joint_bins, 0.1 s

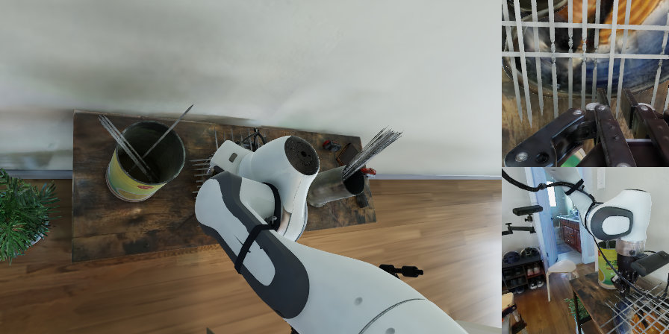R joints -3 21 -7 -126 7 145 -111, 540 -98 83, -2 2 -100, -100 -9 1, 19. Camera 447 197 769, 20 -51 -84, -12 -86 49

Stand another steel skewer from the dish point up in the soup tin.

128 128 128 128 128 128 128 54
